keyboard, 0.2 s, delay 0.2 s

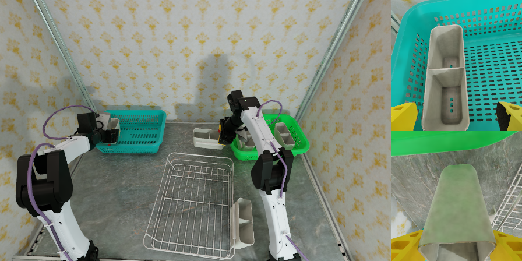R 113 657 601, -36 91 21, -11 18 -98, 51. L -422 673 643, -6 62 79, 99 14 -4, 68. Camera 810, 0 72 70, 100 0 0

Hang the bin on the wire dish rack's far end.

R> x40
